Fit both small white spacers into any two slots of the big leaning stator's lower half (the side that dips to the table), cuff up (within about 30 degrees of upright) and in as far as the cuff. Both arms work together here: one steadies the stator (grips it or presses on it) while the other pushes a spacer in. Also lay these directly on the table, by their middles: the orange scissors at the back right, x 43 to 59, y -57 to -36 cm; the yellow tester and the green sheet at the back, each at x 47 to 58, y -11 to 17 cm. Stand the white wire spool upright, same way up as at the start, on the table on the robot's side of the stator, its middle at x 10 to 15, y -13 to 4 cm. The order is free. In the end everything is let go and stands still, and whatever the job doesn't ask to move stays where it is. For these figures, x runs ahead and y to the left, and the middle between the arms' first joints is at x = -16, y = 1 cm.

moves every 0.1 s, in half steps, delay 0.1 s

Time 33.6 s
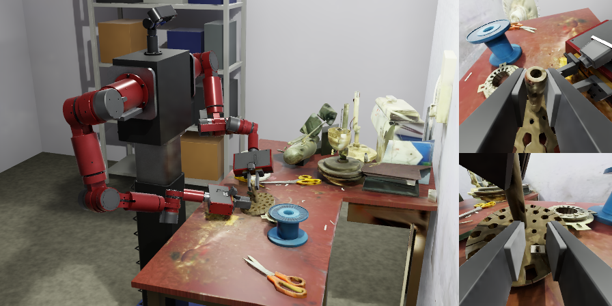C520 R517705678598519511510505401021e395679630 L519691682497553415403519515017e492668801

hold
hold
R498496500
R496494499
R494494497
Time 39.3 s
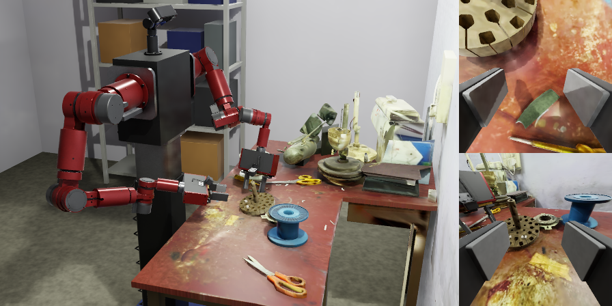C520 R495690667598519511510506401057e371673619 L521707714481593468414500550061e507654796

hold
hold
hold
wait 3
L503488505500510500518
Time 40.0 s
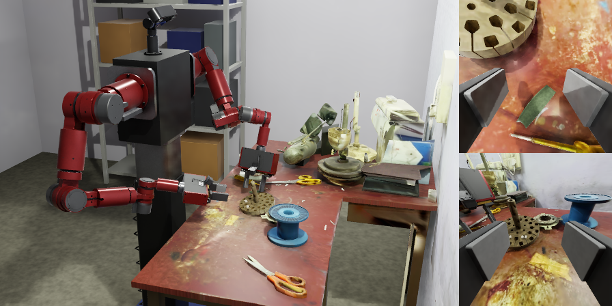C520 R495690667598519511510506401057e371673619 L521706714480593468414499552068e509652796

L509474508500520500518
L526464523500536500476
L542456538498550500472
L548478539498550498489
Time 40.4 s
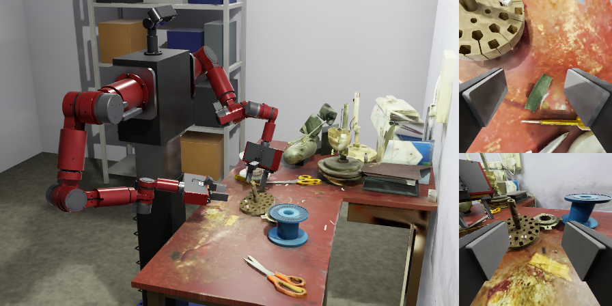C520 R495690667598519511510506401057e371673619 L525699719472592474431499573053e513646795

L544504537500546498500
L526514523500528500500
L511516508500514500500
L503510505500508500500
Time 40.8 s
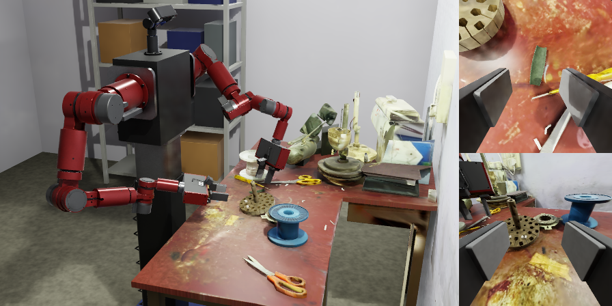C520 R495690667598519511510506401057e371673619 L531702724467593482451500587052e518637794

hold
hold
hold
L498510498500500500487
